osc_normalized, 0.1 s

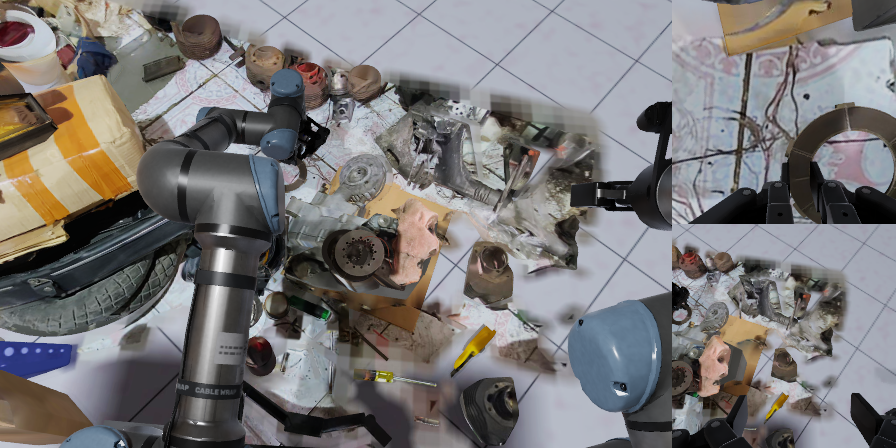R 373 -362 666, 44 -2 -90, 1 -100 3, 87. L 801 142 27, 0 0 -100, -87 50 -1, 21. Camera 11 -25 1280, 43 3 -90, 8 -100 1

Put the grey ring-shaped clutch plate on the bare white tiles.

[0.000, 0.000, 0.000, 0.000, 0.000, 0.000, -0.99, 0.000, 0.000, -0.013, 0.000, 0.000, 0.000, 1.00]
